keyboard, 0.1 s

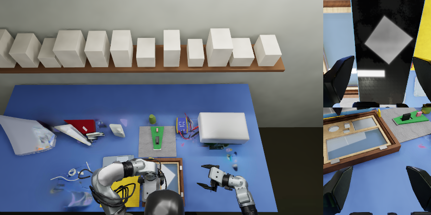R 177 1001 170, -81 50 29, 34 1 94, 75. L -55 1008 134, -3 98 -18, -100 -3 2, 78. Camera 1095, -1 89 46, 100 1 0

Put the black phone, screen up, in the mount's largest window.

L> d22 f1 w3 x41
